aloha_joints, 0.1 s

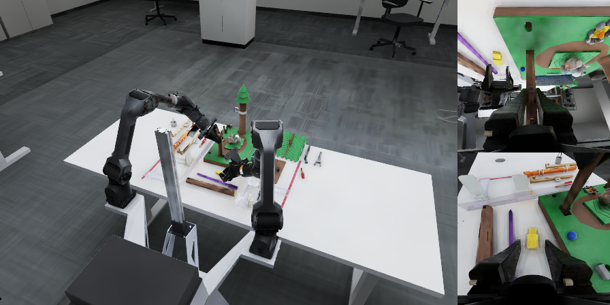R joints 23 120 -39 -63 -47 16, 288 -25 32, 21 74 -64, 96 -27 1, 45. L joints -10 119 -82 -61 62 -71, 391 50 121, 0 -76 -65, 100 0 0, 18. Camera -614 -423 926, 72 31 -62, 38 -92 -1
[-0.176, 2.069, -1.424, -1.061, 1.084, -1.232, 0.18, 0.394, 2.088, -0.677, -1.103, -0.812, 0.281, 0.46]

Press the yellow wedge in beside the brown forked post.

[-0.176, 2.069, -1.424, -1.061, 1.084, -1.232, 0.00, 0.420, 2.115, -0.695, -1.061, -0.812, 0.263, 0.46]
